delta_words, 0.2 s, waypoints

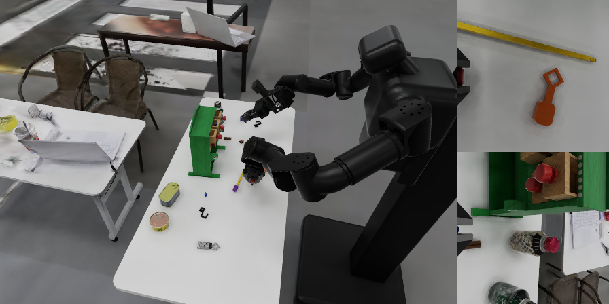R 83 862 1146, -76 63 12, 15 -1 99, 9. L 112 997 876, 3 93 36, 98 4 -19, 20. Camera 1042, 0 69 73, 100 0 0

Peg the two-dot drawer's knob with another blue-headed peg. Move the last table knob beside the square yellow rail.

R left 20 up 30 near 20 tipaway 1 ccw 1 tipleft 10 close 9 L right 25 down 5 away 35 tipaway 3 cw 4 tipright 4 close 20
